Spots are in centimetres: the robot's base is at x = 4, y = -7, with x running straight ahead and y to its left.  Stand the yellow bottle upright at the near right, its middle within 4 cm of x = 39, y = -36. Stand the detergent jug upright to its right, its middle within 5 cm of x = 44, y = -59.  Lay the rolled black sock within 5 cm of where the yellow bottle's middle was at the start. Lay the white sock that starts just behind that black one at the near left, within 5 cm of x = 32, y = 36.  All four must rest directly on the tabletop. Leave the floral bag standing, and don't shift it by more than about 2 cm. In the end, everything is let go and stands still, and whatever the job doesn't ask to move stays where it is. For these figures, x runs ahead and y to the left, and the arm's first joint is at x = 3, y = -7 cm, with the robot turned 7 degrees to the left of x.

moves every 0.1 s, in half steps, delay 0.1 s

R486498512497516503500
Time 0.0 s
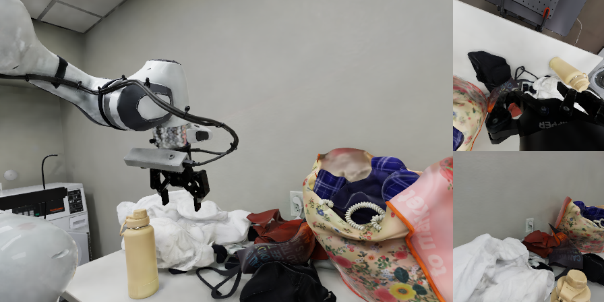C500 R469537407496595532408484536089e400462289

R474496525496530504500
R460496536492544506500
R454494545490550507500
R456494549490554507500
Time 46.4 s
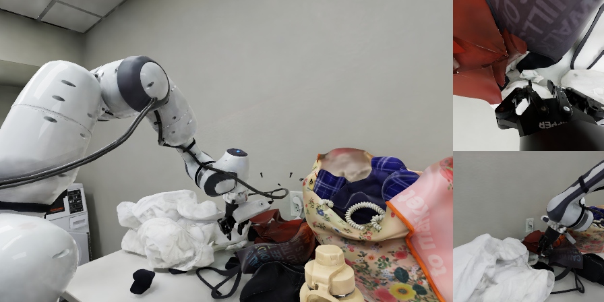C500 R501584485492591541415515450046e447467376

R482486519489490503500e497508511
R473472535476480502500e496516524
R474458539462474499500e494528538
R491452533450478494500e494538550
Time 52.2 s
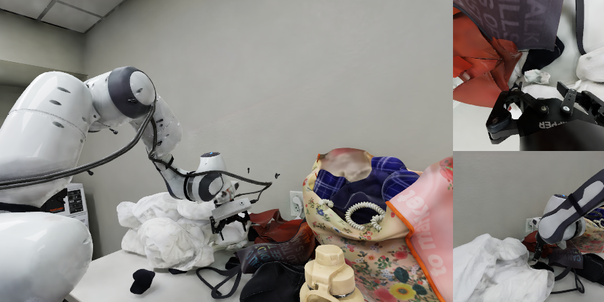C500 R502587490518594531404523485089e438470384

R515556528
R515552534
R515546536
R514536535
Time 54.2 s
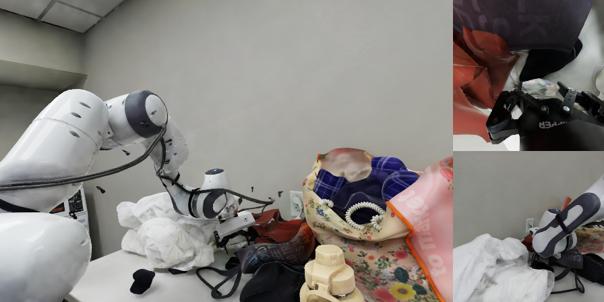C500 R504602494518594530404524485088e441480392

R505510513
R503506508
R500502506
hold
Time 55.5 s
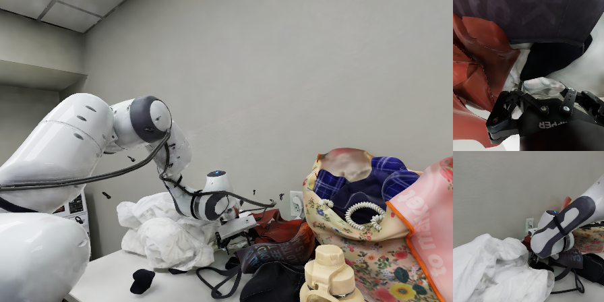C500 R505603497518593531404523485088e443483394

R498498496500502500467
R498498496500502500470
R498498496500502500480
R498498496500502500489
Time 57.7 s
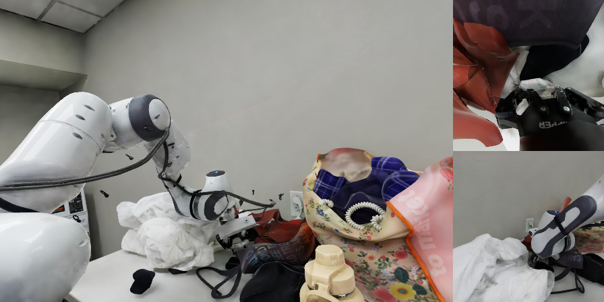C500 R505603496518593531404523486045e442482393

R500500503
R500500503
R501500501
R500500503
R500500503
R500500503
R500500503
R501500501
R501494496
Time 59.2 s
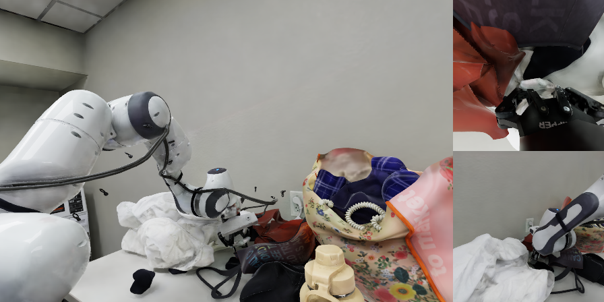C500 R507600496519593532404524485045e442480392

R496464455
R495474462
R492486468
R492494473
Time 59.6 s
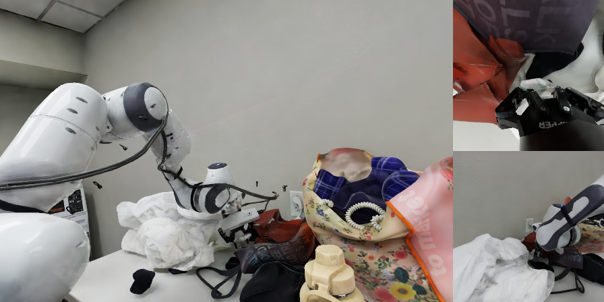C500 R508596493519593533404525485045e442477389

R492500479
R494502480
R494500483
R495498485
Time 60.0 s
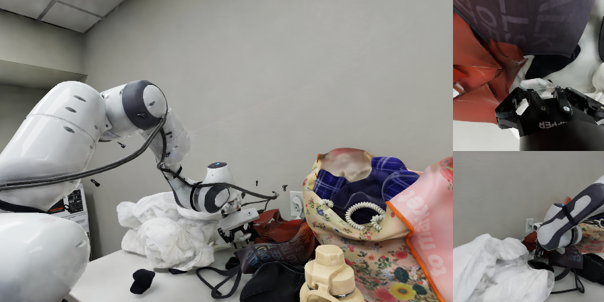C500 R507595491518593532404524485045e442476388

R497496489
R498496493
R501498496
hold
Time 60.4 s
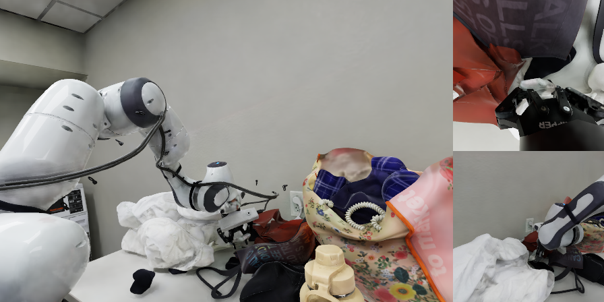C500 R507595490517593532404523485045e442474387

R503502500
R504502501
R504502501
R504502501
R503502503
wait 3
R498486493499498501490
R497470483499496501490
R492450473500492503490
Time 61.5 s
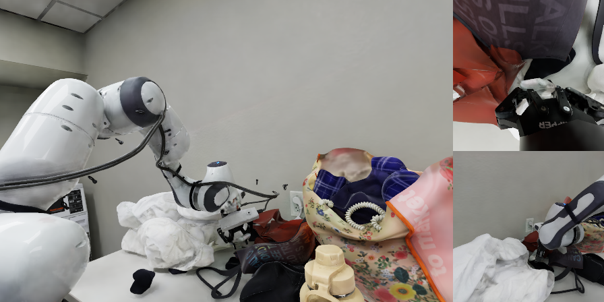C500 R507595489517593531404523485045e442474387

R489434462500490503490
R482428450500488506490
R475426443500488506490
R466430434500488506490
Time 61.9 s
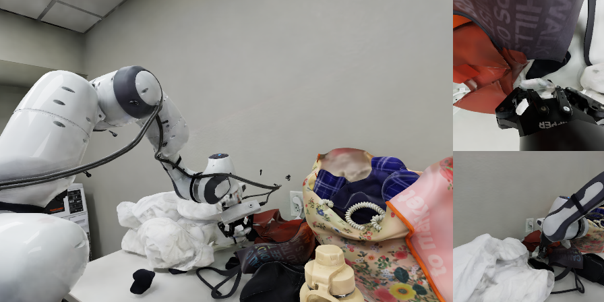C500 R507587485516594531405523480045e441469382

R457436429502486507490
R446442421500486508490
R441448414500484508490
R450460430502488507490
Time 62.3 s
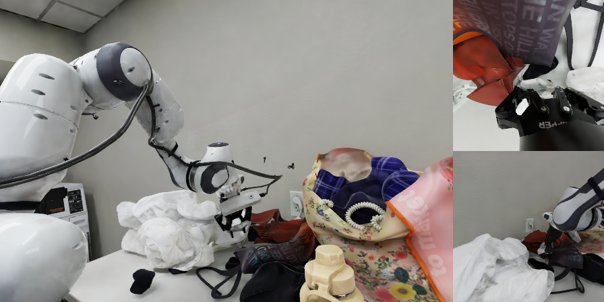C500 R504579476512594531406520474045e439462372

R447462431504488507490
R442466428504488507490
R449472443504492507490
R442474439504490507490
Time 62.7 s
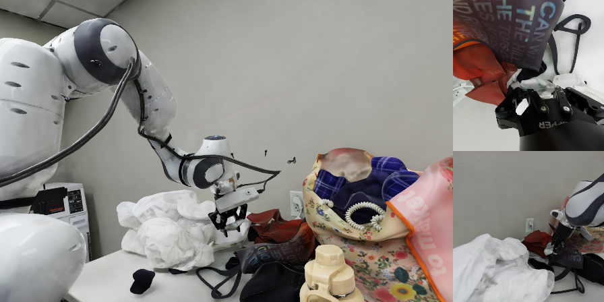C500 R499575468508595531407519468045e437456364

R433476437503490508490
R442480448504492507490
R436482445504490507490
R429484441504490507490
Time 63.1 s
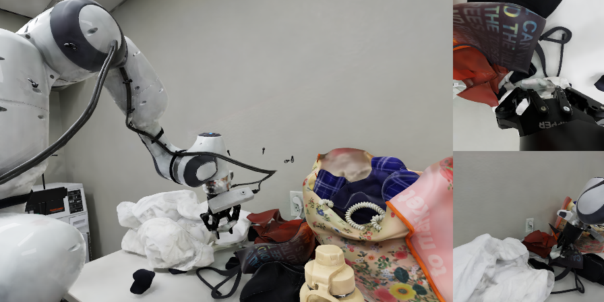C500 R492573458504595531409516463045e434452355

R441486452504492507490
R434488451504490507490
R428488448506490506490
R440490459506492506490
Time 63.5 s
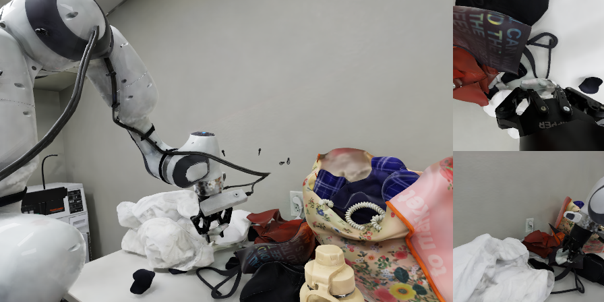C500 R484573451500595530410514458045e430450348

R432490455506492506490
R427490452506490506490
R437490462506492506490
R430490458506492506490
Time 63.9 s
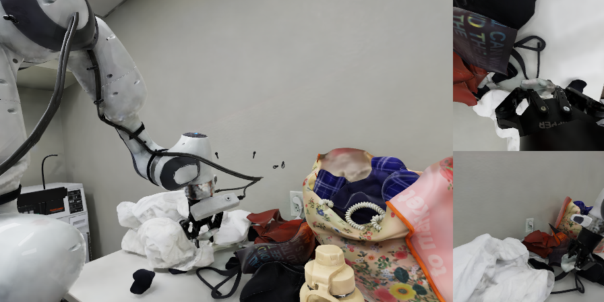C500 R475574444497595530413512453045e427448341

R424490455506490506490
R437490465506492506490
R428490462506492506490
R423492462506490506490
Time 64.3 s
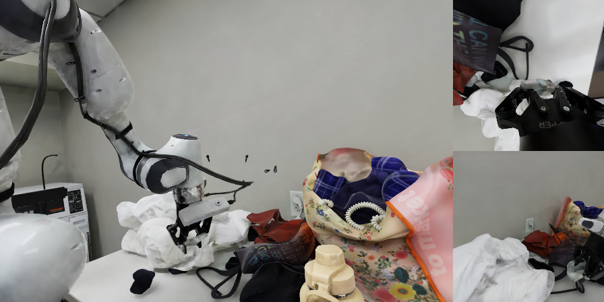C500 R466575438493595529415510448045e424447334

R436490472507492504490
R426492473507492504490
R419494475506492506490
R433492480507494504490
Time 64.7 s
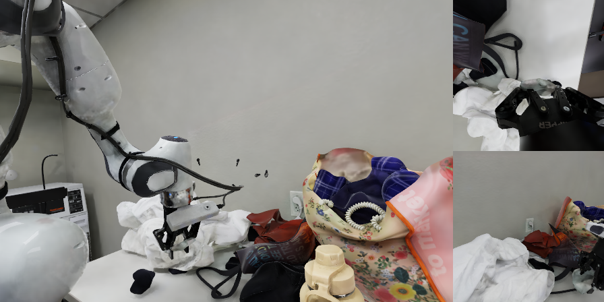C500 R457576433490595528418508443045e422447329

R425494486507492504490
R419496489507490504490
R435496496507494504490
R428498503507492504490
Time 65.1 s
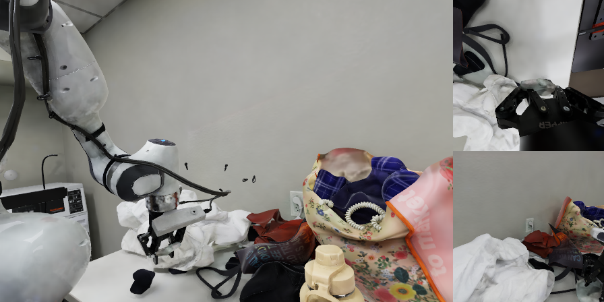C500 R446577430486595527421506439045e420447324

R424500510507492504490
R438498513507494504490
R434502523507494504490
R430504530507494501490
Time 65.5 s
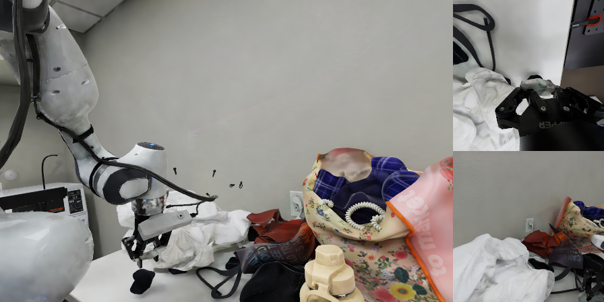C500 R435578430481595526425503434045e420447323

R446504531507496501490
R440510540507494501490
R436514550506494503490
R452512548504496501490
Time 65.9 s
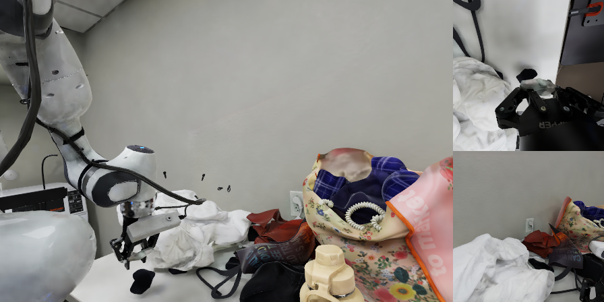C500 R425579432478594526428503431045e420447325

R448514561504494501490
R442516569504492504490
R453512563506494503490
R448516569506494503490
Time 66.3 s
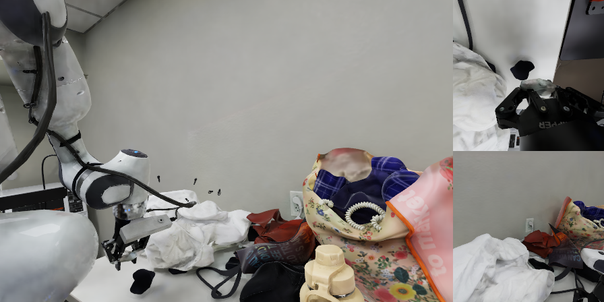C500 R416581437475594525432501427045e420447332

R441518574503494503490
R452516565504496501490
R445520569503494503490
R439522572504494504490
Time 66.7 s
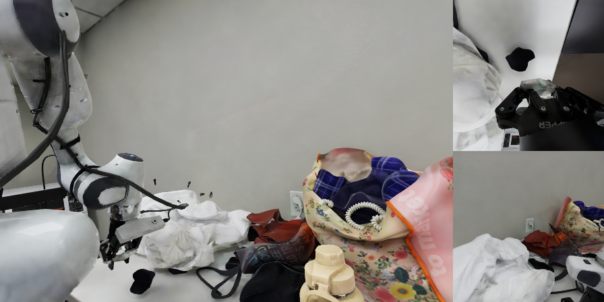C500 R408583443473593523436500423045e419448340

R452518562504496504490
R448532563504494504490
R446544565504494504490
R457538556506496503490
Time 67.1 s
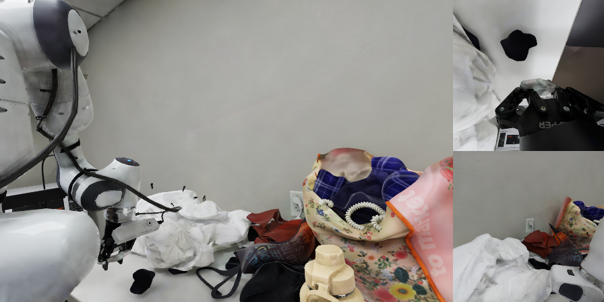C500 R401586449470593521440499420045e418449349

R465552555
R470558549
R477552544
R483552539
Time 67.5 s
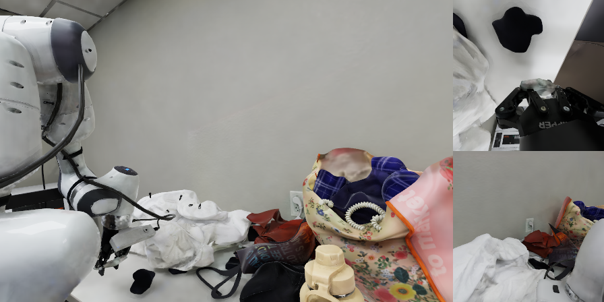C500 R395592453468592521442498418045e416452358

R488548533504506498490
R492542528504506498490
R495532526504506498490
R496528524504504498490
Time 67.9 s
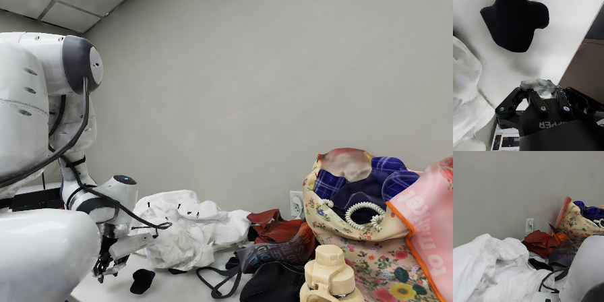C500 R393599455468593520442498418045e415455365

R498524526504504498490
R498524523506506500490
R499524521506506500490
R500524520504506498490
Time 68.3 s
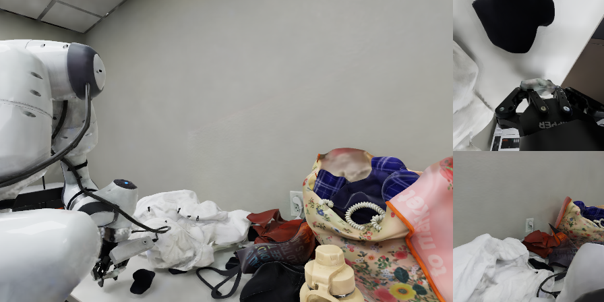C500 R393602455468593520443498418045e414457368

R502522521504506498490
R502516521504506498540
R503512520504506498540
R503508520504506498540
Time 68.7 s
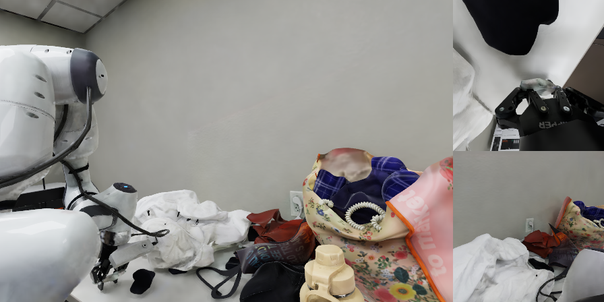C500 R392605456468593520443498418050e414458370

R503504517506506500535
R503504517506506500526
R505504515504506498517
R505504513503504500508
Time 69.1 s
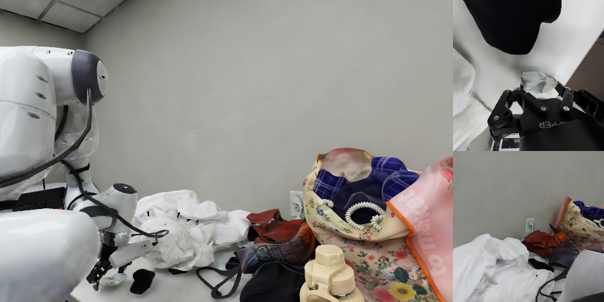C500 R392605457468592522442499419085e414458371

R502504510
R500502506
hold
hold
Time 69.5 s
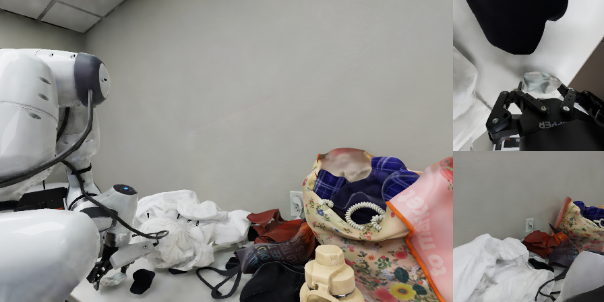C500 R393605458468592523441500419089e414459372

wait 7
R511466491
R521434484
R533394474
R540366458
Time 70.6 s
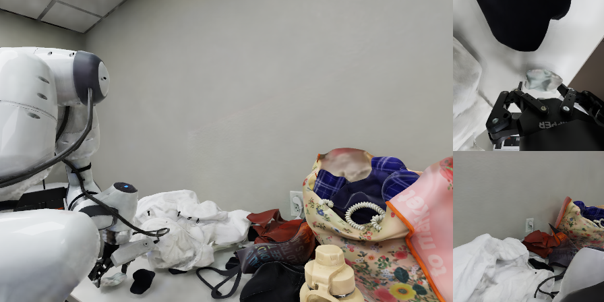C500 R394602459469592524441501419089e415458369

R540362447
R537370438496502502500
R524412443493502502500
R514450450492502500500
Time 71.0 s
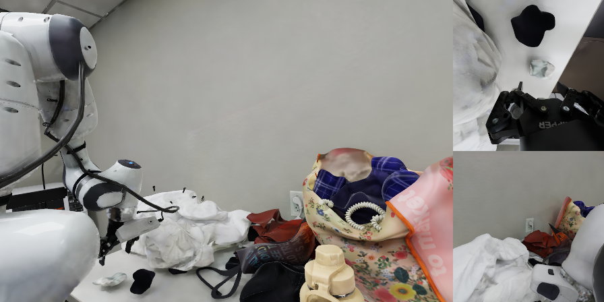C500 R399584458469591526442503419089e417451355

R508482460492502500500
R506500467492502500500
R505504474492502500500
R505502477492502500500
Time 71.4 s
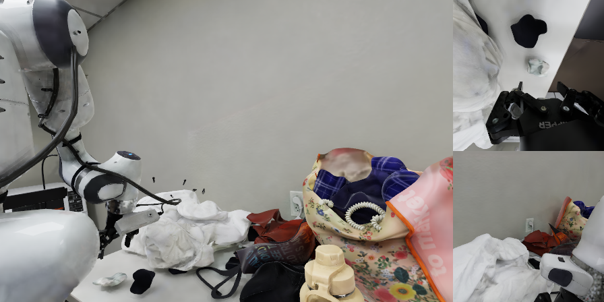C500 R400579455469591526441503419089e418449347

R504498482494502500500
R501496487
R498494493
R497496497
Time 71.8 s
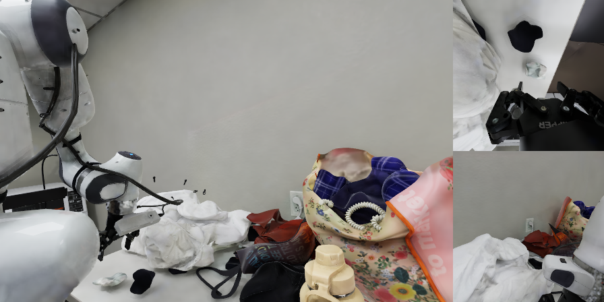C500 R401580452469592523441500420089e418449346

R497498500
hold
hold
hold
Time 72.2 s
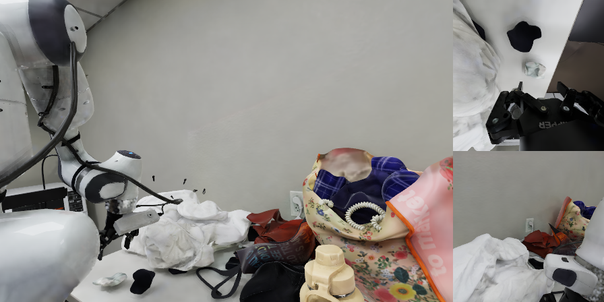C500 R401579452469592523441500420089e418449345

hold
hold
hold
hold
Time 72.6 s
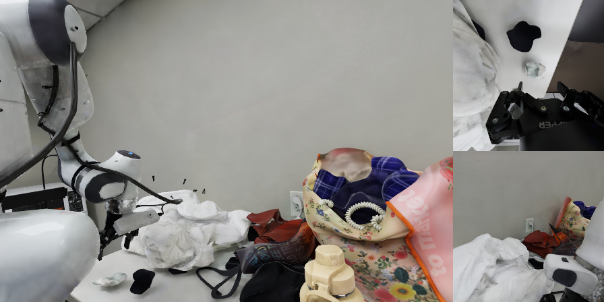C500 R401579452469592523441500420089e418449345

hold
hold
hold
hold
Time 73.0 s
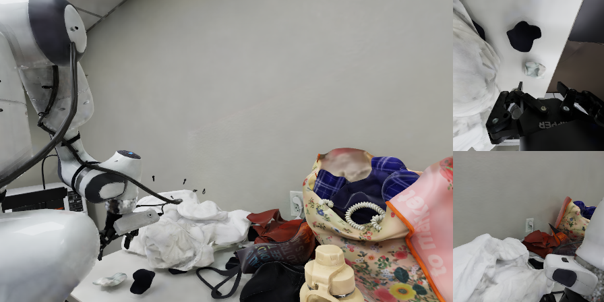C500 R401579452469592523441500420089e418449345

hold
hold
hold
hold
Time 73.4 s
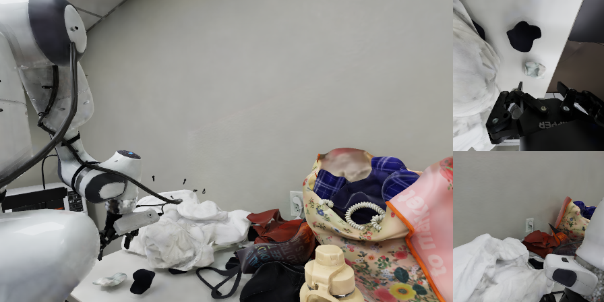C500 R401579452469592523441500420089e418449345

done
